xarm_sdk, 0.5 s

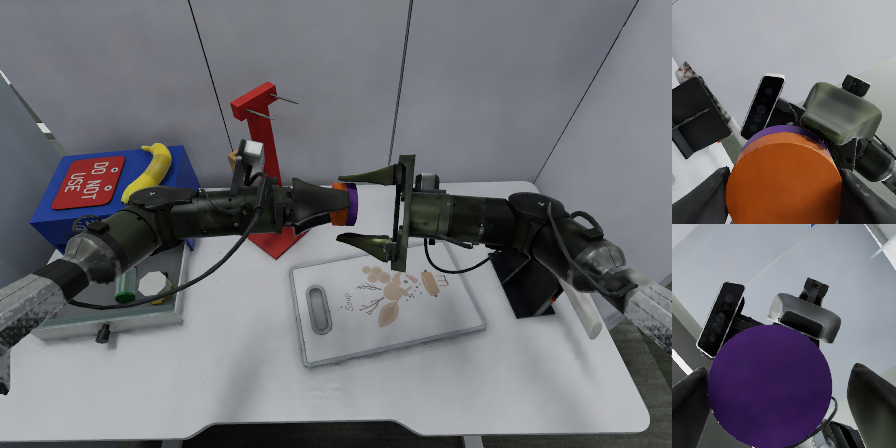R 304 -15 341, 18 98 -9, -61 4 -79, 70. L 309 -3 343, 17 -98 -11, -46 -18 87, 56. Camera -11 -10 699, 63 2 -78, 1 -100 -2
right.set_servo_cartesian([303.8, -15.5, 340.9, -96.3, 37.3, -14.3])
right.set_gripper_position(597)
left.set_servo_cartesian([308.9, -3.3, 342.9, 97.0, -29.0, 6.6])
left.set_gripper_position(473)

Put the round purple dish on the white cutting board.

right.set_servo_cartesian([309.9, -15.9, 344.0, -96.3, 36.8, -15.8])
right.set_gripper_position(139)
left.set_servo_cartesian([309.8, -2.4, 342.2, 97.1, -29.0, 6.8])
left.set_gripper_position(126)
